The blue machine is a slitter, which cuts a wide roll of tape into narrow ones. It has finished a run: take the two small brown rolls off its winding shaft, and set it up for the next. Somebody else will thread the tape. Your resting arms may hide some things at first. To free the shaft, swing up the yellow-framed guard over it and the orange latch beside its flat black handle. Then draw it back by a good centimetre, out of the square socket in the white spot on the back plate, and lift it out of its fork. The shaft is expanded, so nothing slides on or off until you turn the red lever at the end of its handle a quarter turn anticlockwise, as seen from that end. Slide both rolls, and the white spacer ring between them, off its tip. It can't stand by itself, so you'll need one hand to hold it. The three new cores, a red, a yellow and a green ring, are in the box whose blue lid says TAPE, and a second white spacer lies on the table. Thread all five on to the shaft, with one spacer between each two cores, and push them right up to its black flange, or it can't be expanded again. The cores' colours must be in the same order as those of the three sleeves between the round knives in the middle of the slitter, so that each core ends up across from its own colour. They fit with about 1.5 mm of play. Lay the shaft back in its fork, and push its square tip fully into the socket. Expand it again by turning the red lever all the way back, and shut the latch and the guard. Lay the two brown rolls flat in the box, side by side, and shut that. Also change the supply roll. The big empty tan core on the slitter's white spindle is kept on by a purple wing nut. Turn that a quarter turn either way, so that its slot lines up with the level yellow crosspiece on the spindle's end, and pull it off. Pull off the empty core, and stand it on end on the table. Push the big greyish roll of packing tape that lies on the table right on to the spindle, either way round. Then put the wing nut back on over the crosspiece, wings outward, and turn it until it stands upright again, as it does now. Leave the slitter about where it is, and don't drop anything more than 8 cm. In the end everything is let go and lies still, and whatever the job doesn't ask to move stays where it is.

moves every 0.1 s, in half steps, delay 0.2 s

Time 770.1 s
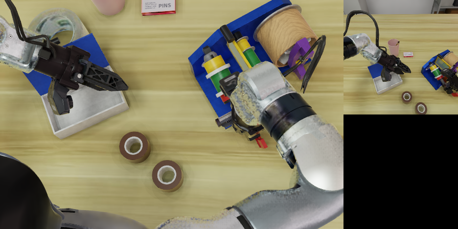C570 R502709313494599509411498454020e523644278 L456685322576562482555423467046e400633302

hold
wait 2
R505492490494500496490
R511484481488500493490
R515478473483500489490
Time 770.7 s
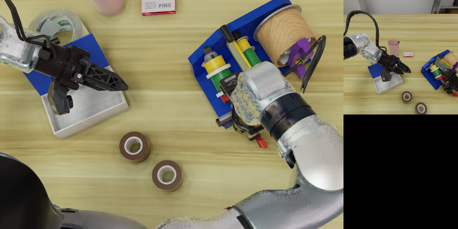C570 R503709313494599509411499454020e523644279 L456685322576562482555423467046e400633302

R517476473481502489490
R511484479488502493490
R505492490494500496490
R502498496e500490502
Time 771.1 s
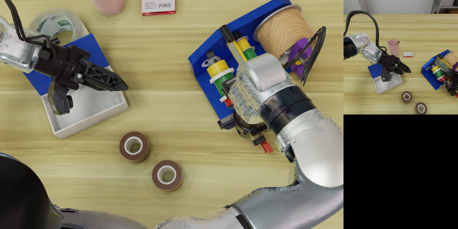C570 R505706309500600501411500454020e523642280 L456685322576562482555423467046e400633302

hold
hold
R496502494
R498502496
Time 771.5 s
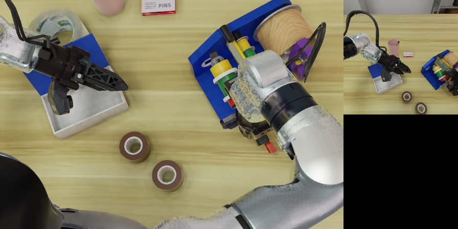C570 R506705309502600500411502454020e523640280 L456685322576562482555423467046e400633302

Re498470508
Re495442516
hold
R501512486494504500490
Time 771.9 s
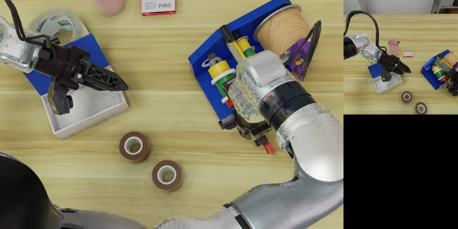C570 R506703310502600502412502453020e522638281 L456685322576562482555423467046e400633302

R504506492
R501492510
R501492512
R499496510
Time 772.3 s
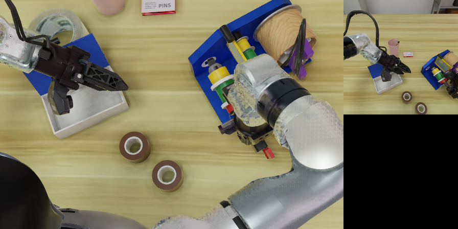C570 R506706307502600497411500454020e522635282 L456685322576562482555423467046e400633302

R500498504
hold
hold
hold
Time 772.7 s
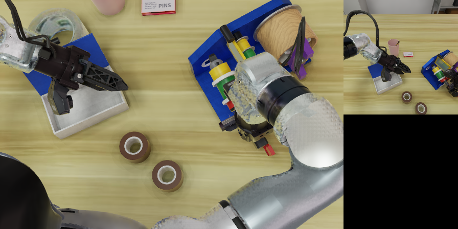C570 R506705308502600499411501455020e522634282 L456685322576562482555423467046e400633302

hold
R498500502490498497490
R498500502480498491490
R504500500473500485490
R512502495469504482490
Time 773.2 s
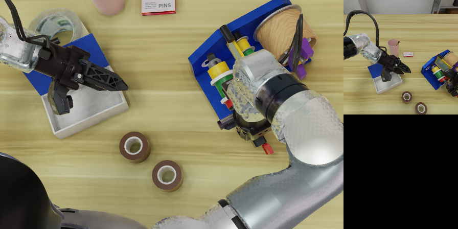C570 R504705309502600496411500454020e520634284 L456685322576562482555423467046e400633302

R514502495479504485490
R516500497489502491490
R516498497498502494490
R508498500
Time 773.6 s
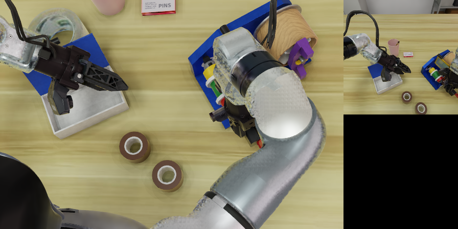C570 R504705308508598482411499454020e514635291 L456685322576562482555423467046e400633302

R504498500
hold
hold
hold
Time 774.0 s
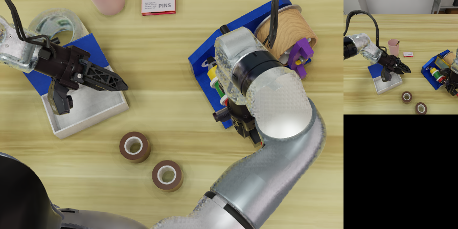C570 R505705308510598481411500454020e514635291 L456685322576562482555423467046e400633302

hold
R500506502
R500512504
R502518504
R504522502
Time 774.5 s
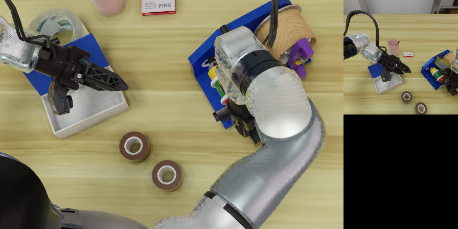C570 R505705308510598481411500455020e513635291 L456685322576562482555423467046e400633302

R504522500
R502520500
R504516500
R506516498
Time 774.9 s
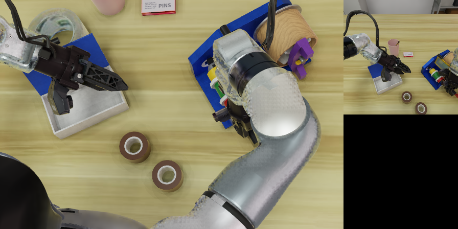C570 R505708309509598481411500455020e512637292 L456685322576562482555423467046e400633302

R506518498
R506518498
R506512500
R504506500
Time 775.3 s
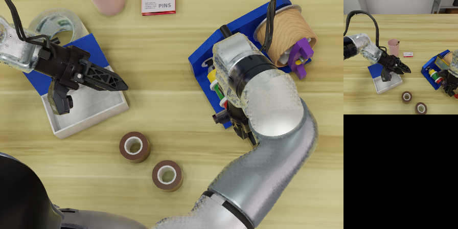C570 R505711309509598481411500455020e512638292 L456685322576562482555423467046e400633302

R504504498
R504504498
R504504498
R504504498
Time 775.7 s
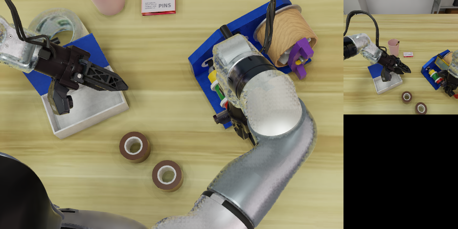C570 R505711309509598481411500455020e512639292 L456685322576562482555423467046e400633302

hold
hold
hold
hold
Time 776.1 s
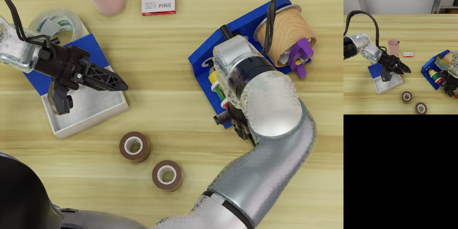C570 R505712309509598481411500455020e512639292 L456685322576562482555423467046e400633302

R498500504
R497500510
R495498512
R493498516
R491500520
R491500520
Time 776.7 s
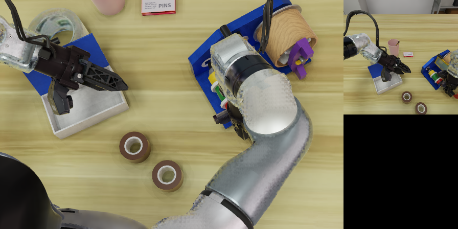C570 R505712309510597480411500454020e510639293 L456685322576562482555423467046e400633302

R495500516
R495500514
R495498514
R495498514
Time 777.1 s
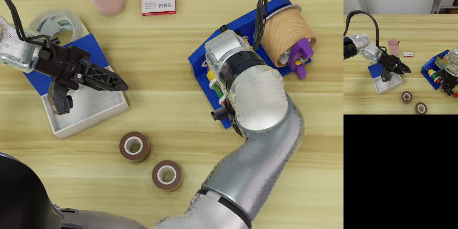C570 R504712310511597478411500455020e508640294 L456685322576562482555423467046e400633302

R495500514506500502490
R495500514506500502490
R495498514506500502490
R495498512
R495500512
R495500512
R495498512
R495498512
